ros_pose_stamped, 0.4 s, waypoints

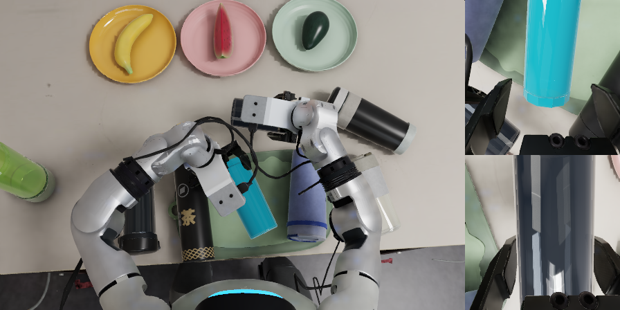R 400 -70 65, 33 37 -87, 94 -15 29, 62. L 267 20 95, -12 -37 -92, -40 87 -30, 79. Camera 76 16 939, 27 0 -96, -1 -100 0
right_pose: {position: {x: 0.3997, y: -0.0699, z: 0.0650}, orientation: {x: -0.715, y: -0.650, z: -0.256, w: 0.029}}
right_gripper: {position: 0.0621}
left_pose: {position: {x: 0.2673, y: 0.0198, z: 0.0955}, orientation: {x: 0.189, y: -0.962, z: 0.175, w: 0.095}}
left_gripper: {position: 0.0786}

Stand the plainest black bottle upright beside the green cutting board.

right_pose: {position: {x: 0.4045, y: -0.1282, z: 0.1068}, orientation: {x: -0.612, y: -0.719, z: -0.301, w: -0.138}}
right_gripper: {position: 0.0218}
left_pose: {position: {x: 0.2672, y: 0.0196, z: 0.0954}, orientation: {x: 0.189, y: -0.962, z: 0.175, w: 0.095}}
left_gripper: {position: 0.0777}
